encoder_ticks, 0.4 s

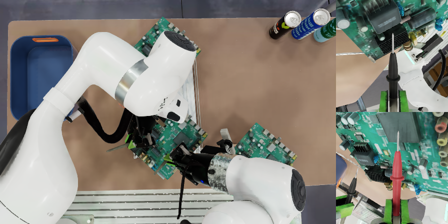R joints -4 -22 44 -145 74 136 44, 345 -9 161, 5 65 -76, -82 -41 -41, 11. L joints -21 35 -21 -73 3 60 23, 396 102 166, -61 38 -70, -77 -49 41, 11. Camera 455 0 846, 4 -1 -100, -1 -100 1
2003,1794,2547,401,2893,3592,2544,11,1808,2449,1806,1220,2085,2733,2306,11

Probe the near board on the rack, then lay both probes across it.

2004,1806,2550,398,2902,3605,2530,0,1806,2455,1805,1217,2087,2743,2305,0
